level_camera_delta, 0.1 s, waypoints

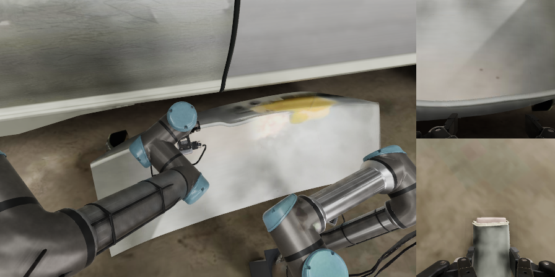R 617 1402 202, 23 97 -12, -48 1 -88, 48. L -37 931 435, -8 96 28, -96 0 -27, 87. Camera 1432, 7 91 41, 100 -8 0

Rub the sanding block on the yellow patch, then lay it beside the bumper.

R501504500500500500460 L500500500500500501501
